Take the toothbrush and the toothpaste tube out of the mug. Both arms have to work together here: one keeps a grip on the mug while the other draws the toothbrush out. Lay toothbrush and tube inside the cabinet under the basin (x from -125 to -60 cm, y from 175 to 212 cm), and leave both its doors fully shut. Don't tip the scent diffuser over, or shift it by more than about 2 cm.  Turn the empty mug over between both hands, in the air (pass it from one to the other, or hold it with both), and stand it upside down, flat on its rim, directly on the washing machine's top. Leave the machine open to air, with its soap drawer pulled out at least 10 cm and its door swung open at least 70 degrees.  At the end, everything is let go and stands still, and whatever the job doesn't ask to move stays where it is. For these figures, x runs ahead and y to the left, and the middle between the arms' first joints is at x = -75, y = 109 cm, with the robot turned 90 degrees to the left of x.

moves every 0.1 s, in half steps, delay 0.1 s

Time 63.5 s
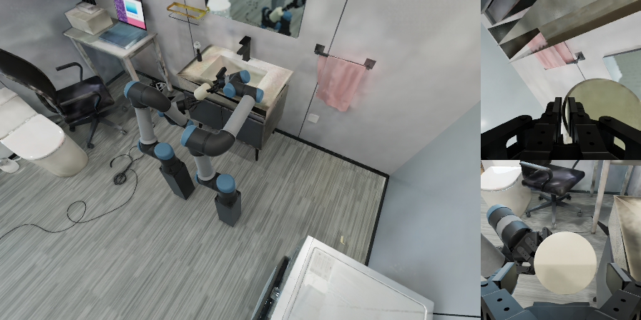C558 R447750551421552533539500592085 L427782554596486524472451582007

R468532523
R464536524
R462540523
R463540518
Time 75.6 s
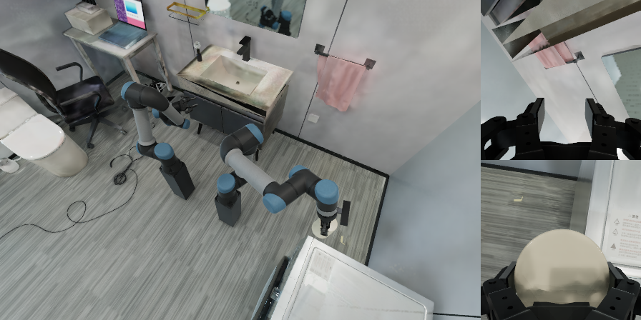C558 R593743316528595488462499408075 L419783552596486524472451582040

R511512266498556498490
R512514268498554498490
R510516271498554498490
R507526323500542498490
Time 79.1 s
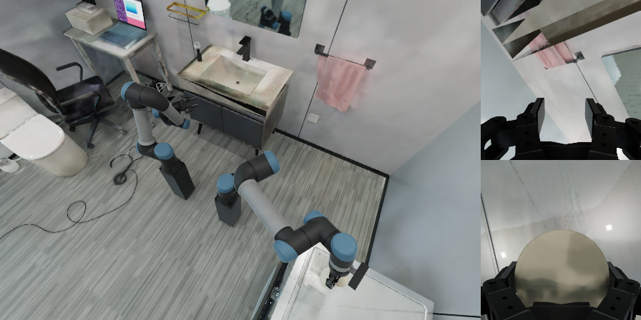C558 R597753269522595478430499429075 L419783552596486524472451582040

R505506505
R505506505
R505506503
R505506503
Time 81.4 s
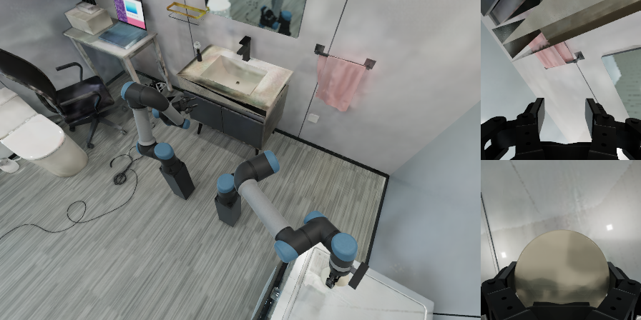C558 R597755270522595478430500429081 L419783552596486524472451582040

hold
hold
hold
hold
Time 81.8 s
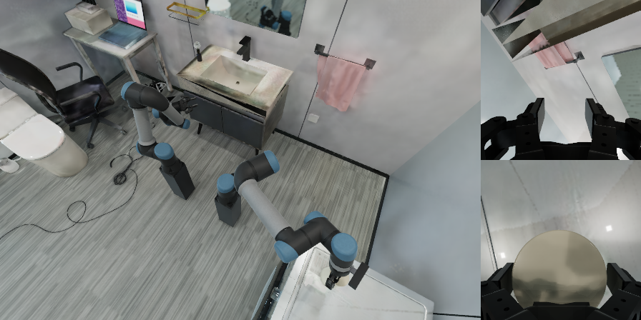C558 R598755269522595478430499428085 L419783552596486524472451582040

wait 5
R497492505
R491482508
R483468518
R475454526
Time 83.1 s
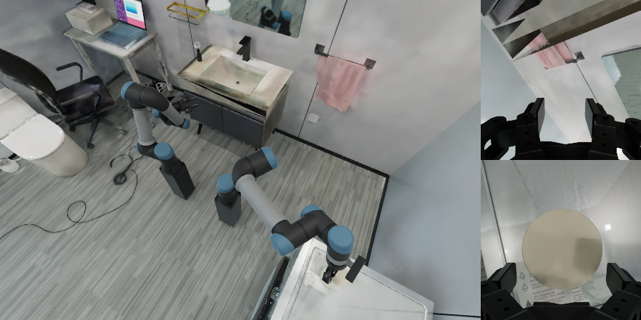C558 R593750275522595477431499428085 L419783552596486524472451582040

R436504563
R444508555
R461508537
R474506522
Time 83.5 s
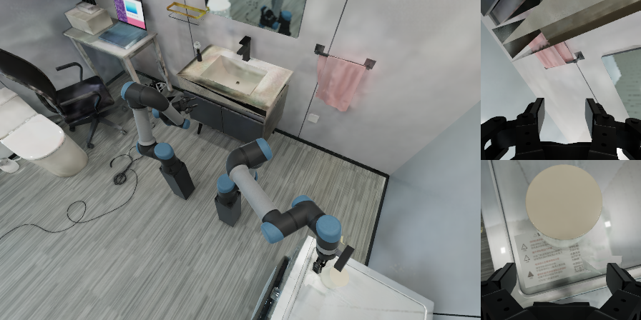C558 R585749283522595477431499428085 L419783552596486524472451582040

R486504511
R493502504
hold
hold
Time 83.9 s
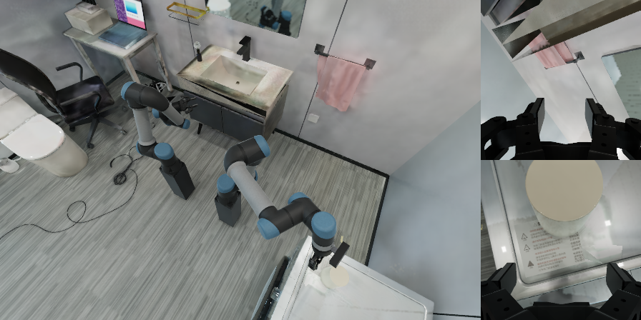C558 R582750285522595477431499428085 L419783552596486524472451582040

hold
hold
hold
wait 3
R487510499502494502460
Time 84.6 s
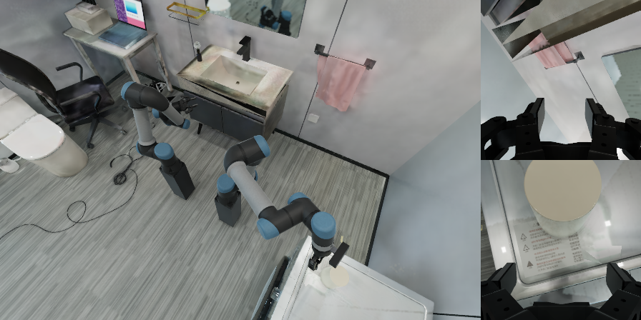C558 R583750285522595477430499428085 L419783552596486524472451582040

R471520498505490505460
R446534495508478509460
R425548494511470514490
R409558493514464515460
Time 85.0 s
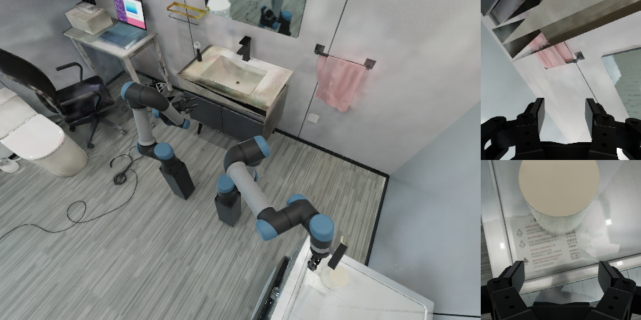C558 R579753284521596481435499424055 L419783552596486524472451582040

R400564491516460517460
R413570494513466514460
R428574497511472512460
R451570500508482507469
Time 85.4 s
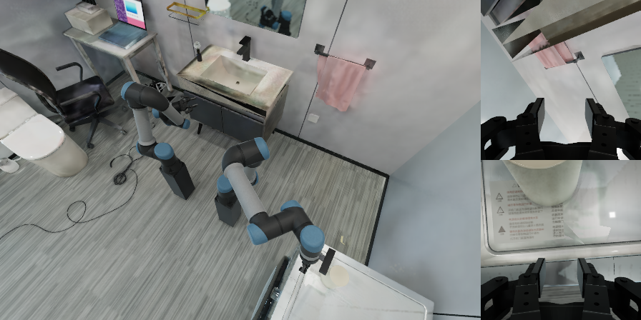C558 R569759283517598488446499416024 L419783552596486524472451582040

R470566502505490503483
R482554502502494502494
R490544502
R495530503
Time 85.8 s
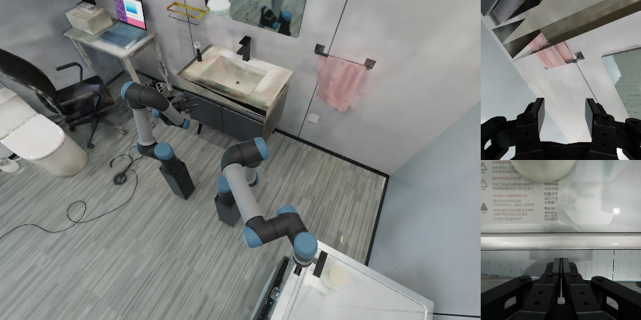C558 R565768282515598492451500413002 L419783552596486524472451582040

R497518503
R497510503
R497504503
R497502503
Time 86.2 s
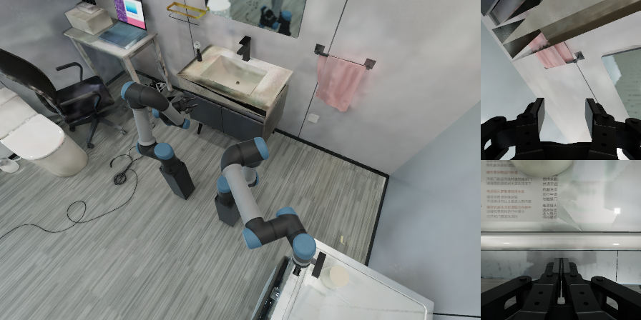C558 R565770282515598492451500413002 L419783552596486524472451582040

R497500503
hold
hold
hold
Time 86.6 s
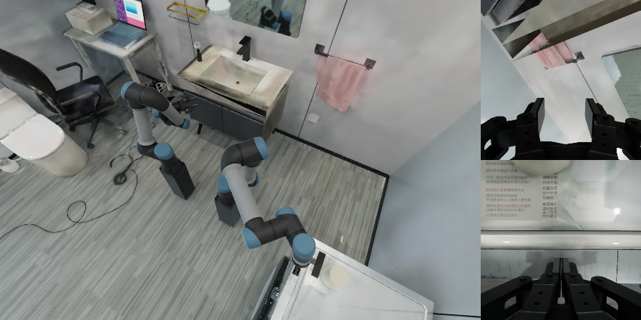C558 R564770283515598492451500413002 L419783552596486524472451582040

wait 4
R502502500
R504504499
R506504499
R506506499
R506508501
R504510499
R502510500
R502512500
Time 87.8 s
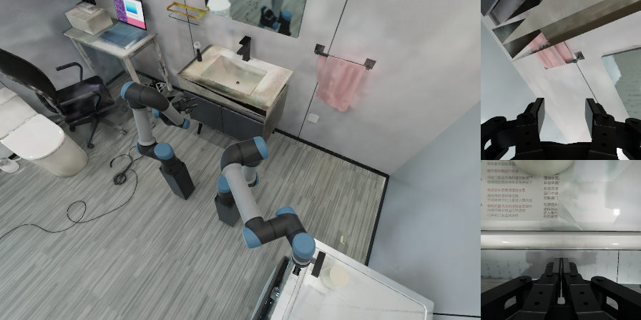C558 R565770283516598491451500413002 L419783552596486524472451582040

R502512500
R502512500
R502512500
R502512502
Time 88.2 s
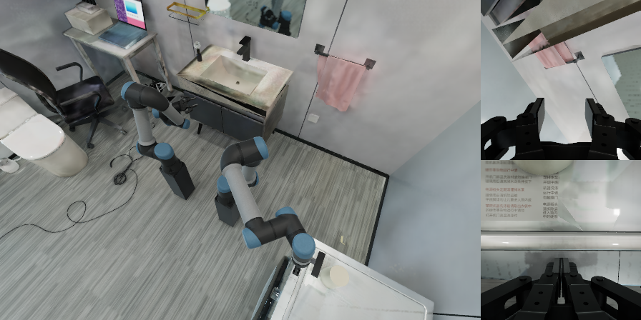C558 R565771283516598491451500413002 L419783552596486524472451582040

R502510502
R502510502
R502510502
R502510500
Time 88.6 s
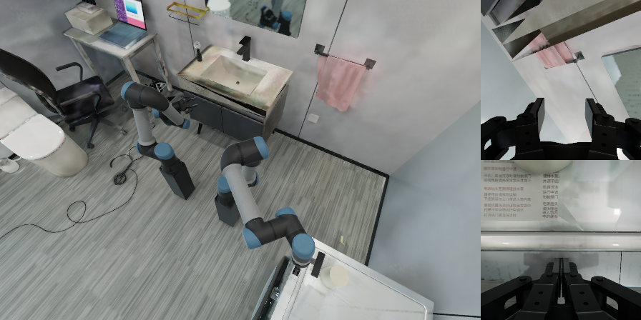C558 R565772283516598492451500413002 L419783552596486524472451582040

R502510500
R500510500
R500510502
R500510502
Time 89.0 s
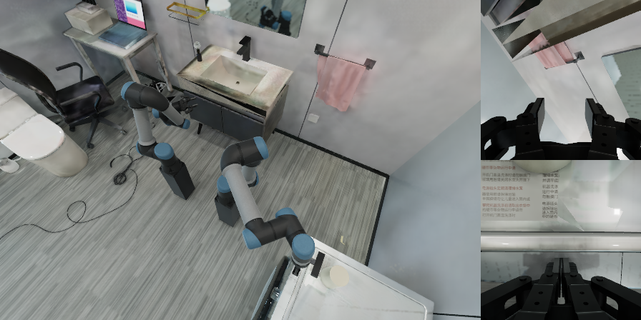C558 R565773283516598491452500413002 L419783552596486524472451582040

R500500500
hold
R500498500
hold
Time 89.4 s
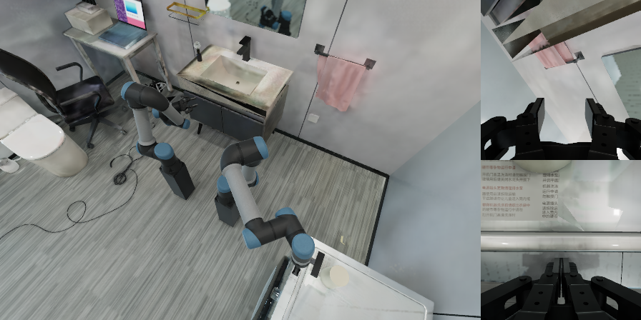C558 R565773283516598491452500413002 L419783552596486524472451582040

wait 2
R500502498
R500504498
R500506498
R500506500
R500506500
R500506500
R500508500
R497508503
R491508506
R482508510
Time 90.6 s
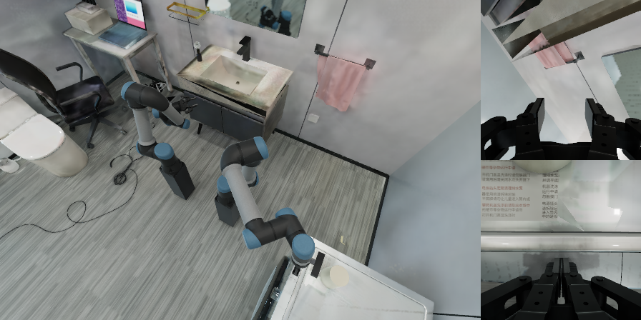C558 R565773283516598491451500413002 L419783552596486524472451582040

R475510516
R465510520
R460510523
R458510523
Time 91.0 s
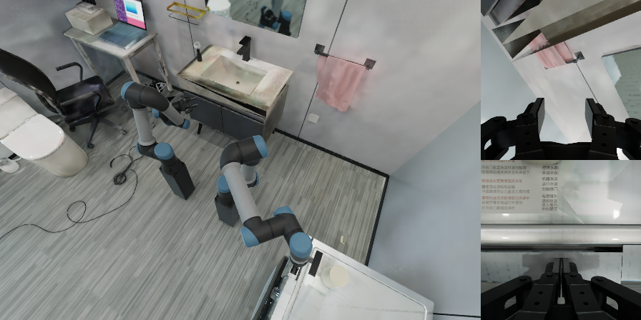C558 R563773284516598491451500413002 L419783552596486524472451582040

R456512526
R454512526
R453512527
R458512523
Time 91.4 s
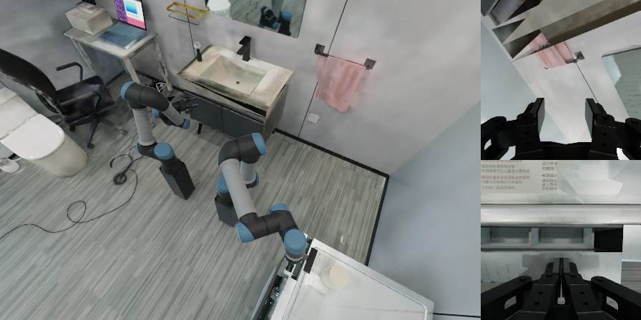C558 R558773286516598491451500413002 L419783552596486524472451582040

R458512523
R458512523
R454512526
R460514523
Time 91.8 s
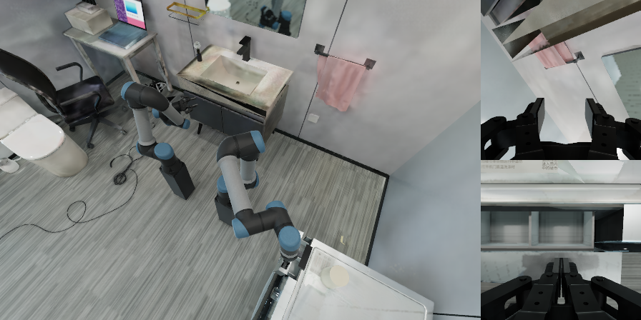C558 R554773289516598491451500413002 L419783552596486524472451582040

R458514523
R458514523
R454514524
R460514523
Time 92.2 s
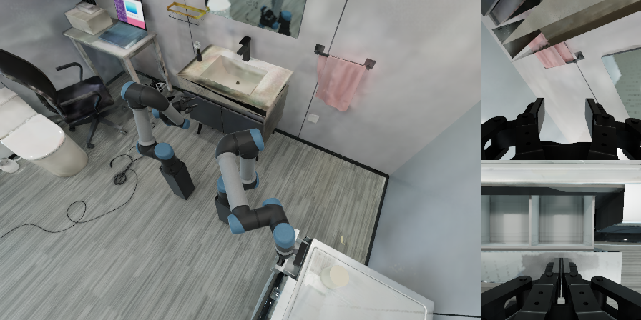C558 R549773292516598490451500413002 L419783552596486524472451582040

R458514523
R458514523
R456514524
R463514520
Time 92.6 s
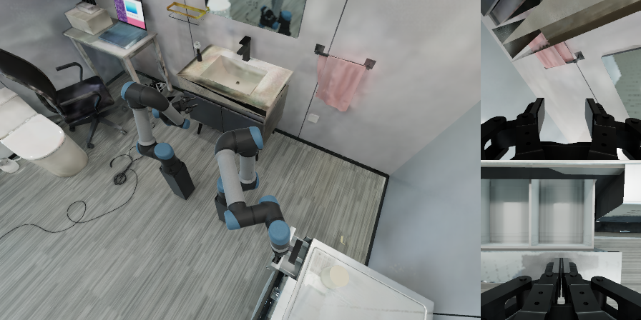C558 R544773294516598490451500413002 L419783552596486524472451582040

R463514520
R465514520
R465514518
R467514517
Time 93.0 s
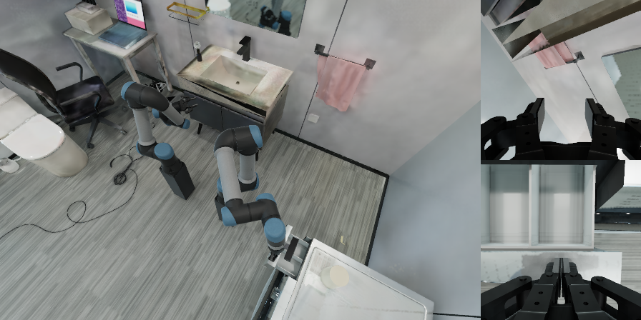C558 R541773296516598490451500413002 L419783552596486524472451582040

R469514517
R476504513
R482494510
R487474507
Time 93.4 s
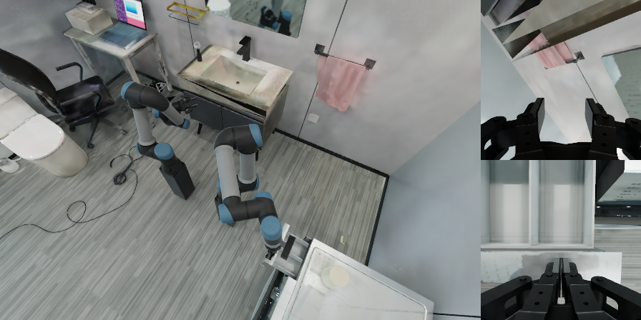C558 R538773298516598491451500413002 L419783552596486524472451582040

R491456504
R494458501
R496468501
R496484501
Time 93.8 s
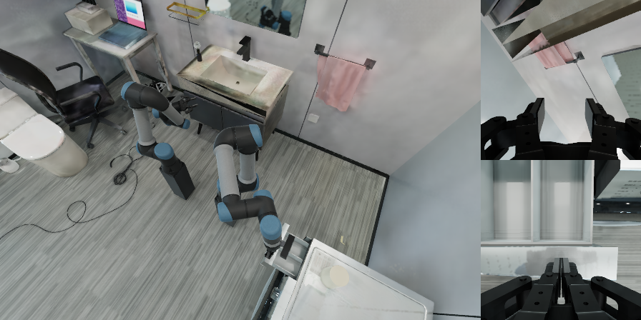C558 R537769298516598492451501413002 L419783552596486524472451582040

R498494500
R500500500
hold
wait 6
R487502478507512496540
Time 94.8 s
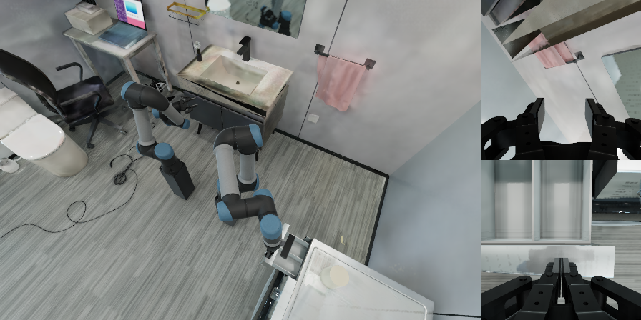C558 R537768298515598492451500413002 L419783552596486524472451582040

R474504454515524495540
R453506414530544487540
R435508379542560485540
R421512353549574481540
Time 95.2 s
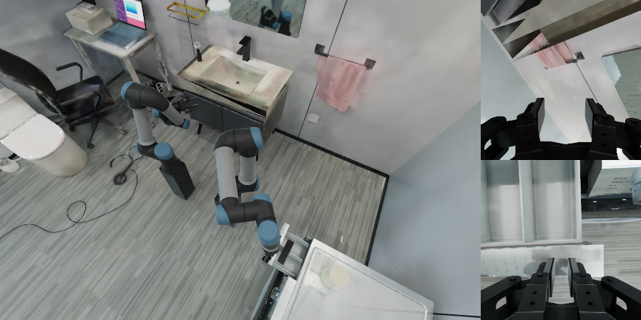C558 R534769292518598497442508419030 L419783552596486524472451582040

R412514339555582478540
R410530339557586478540
R410544346559588477540
R412570359559588477531
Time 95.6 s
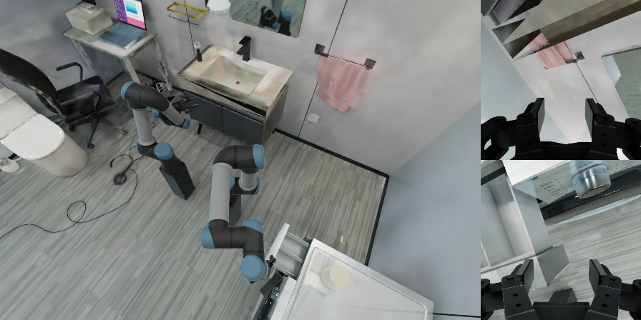C558 R525771275526596510424527442061 L419783552596486524472451582040

R415592371559588477517
R418610383559588477505
R421622390559588479500
R422628394561588479500
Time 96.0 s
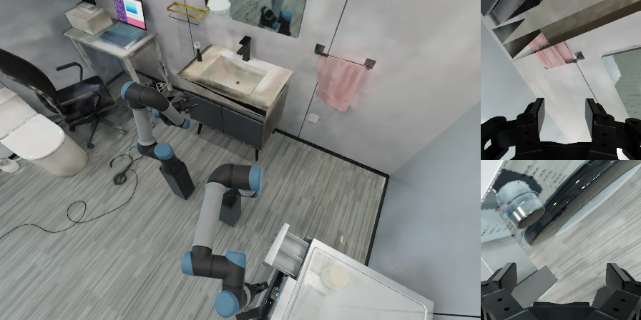C558 R515781259541589521413545480084 L419783552596486524472451582040

R422632396561588479500
R422634396560588477500
R422634396560588477500
R427638397559588477500
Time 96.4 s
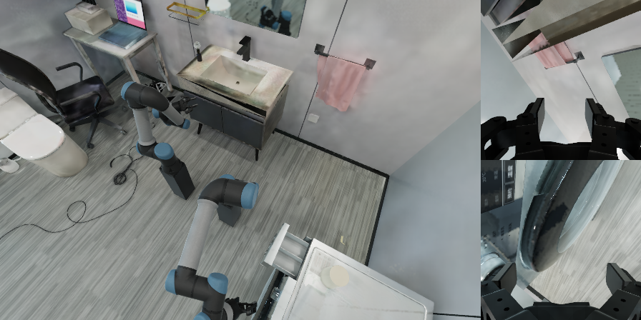C558 R507796247557579524418552523085 L419783552596486524472451582040

R431640398559586477500
R474632416547570482500
R515624435538554486500
R549606461525536491500
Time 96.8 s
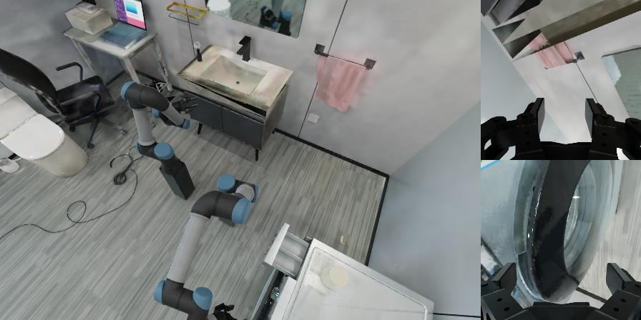C558 R500814234572567518439549562085 L419783552596486524472451582040

R571590479517522494500
R572570491510512498500
R567554496506506499500
R547536498
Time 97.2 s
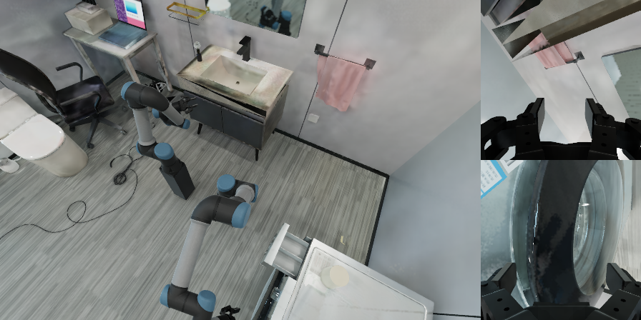C558 R506824231574565516445546570085 L419783552596486524472451582040

R531524500
R516514501
R508508500
R504506501
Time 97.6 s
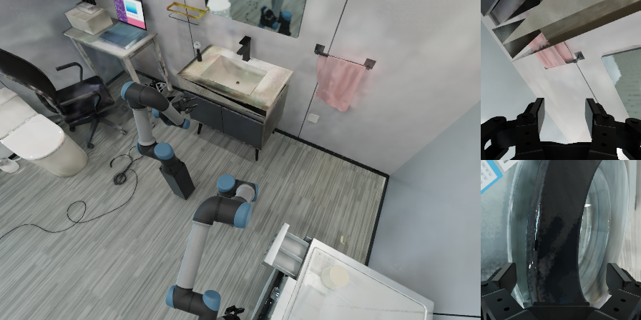C558 R511827231574565516445546570085 L419783552596486524472451582040

R502504502
hold
hold
hold
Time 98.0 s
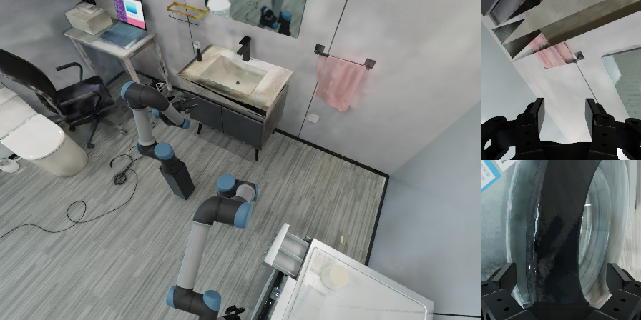C558 R511827231575565516446545571085 L419783552596486524472451582040

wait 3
R504504501
R507508503
R515514503
R519518504
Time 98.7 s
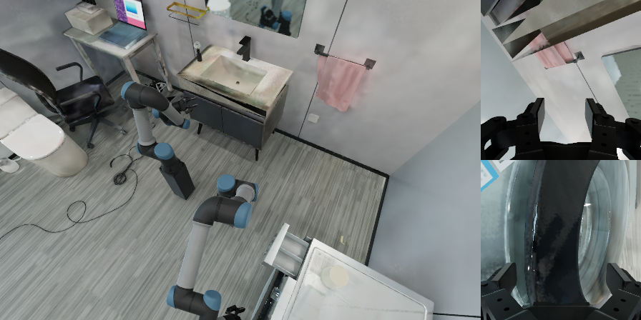C558 R512828231575564516446545571085 L419783552596486524472451582040

R524520505
R526522507
R526522505
R526520505
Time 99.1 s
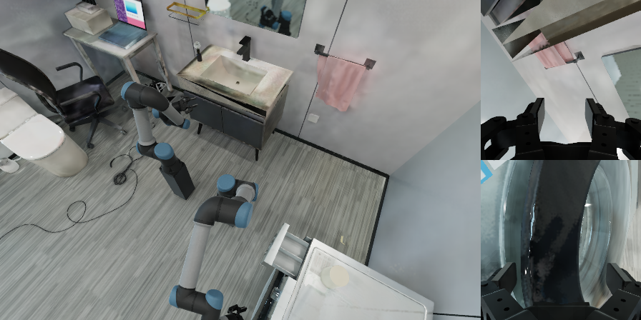C558 R514830232575564516446545571085 L419783552596486524472451582040

R521516504
R519514504
R513510503
R509506502
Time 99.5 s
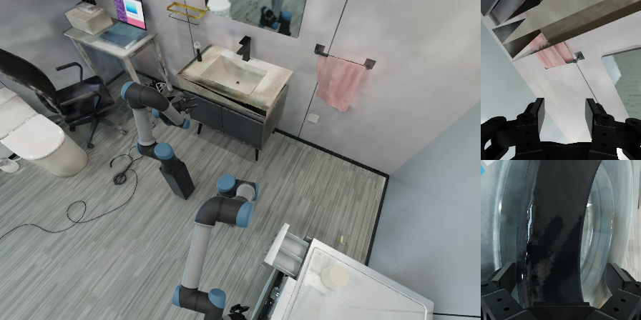C558 R517832232575564516446545571085 L419783552596486524472451582040

R504504501
hold
hold
hold
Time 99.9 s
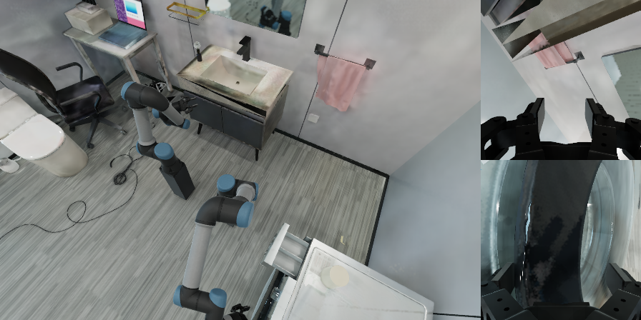C558 R518833233575565516446545571085 L419783552596486524472451582040

hold
R496498501
R493498504500504500500
R486498509
R481498514500508500500
R472498520500512500500
R465496526500514500500
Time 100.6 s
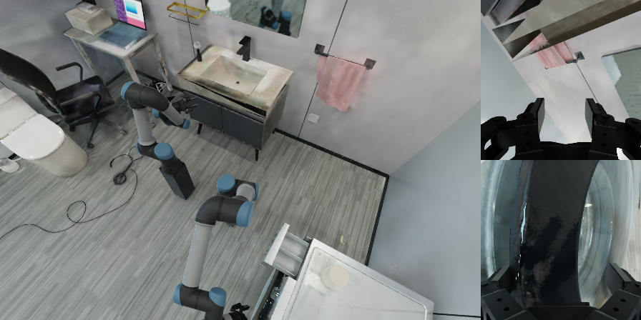C558 R517834233575564515447545572085 L419783552596486524472451582040

R451496537503516503500
R441496548504518507500
R426496565509518512500
R413496580514520517500
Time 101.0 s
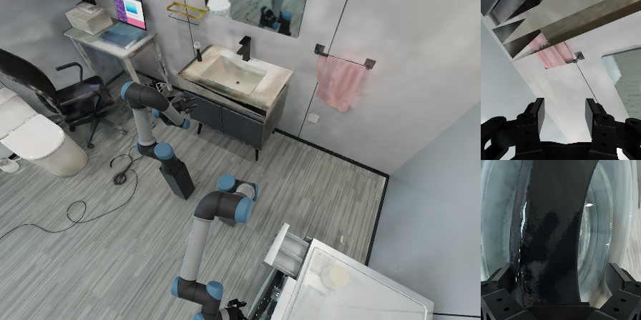C558 R512834237575565511451544575085 L419783552596486524472451582040

R400494597514522528500
R389492612512524536500
R386492625510526545500
R385490633509528549500
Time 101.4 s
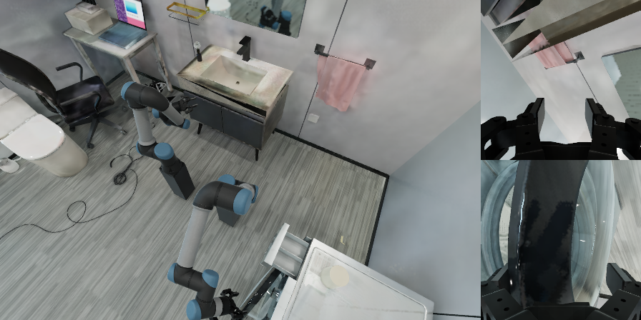C558 R501834248569572508454535582085 L419783552596486524472451582040

R392490644509530553500
R399488649512532557500
R409488657517534558500
R418486661520536557500
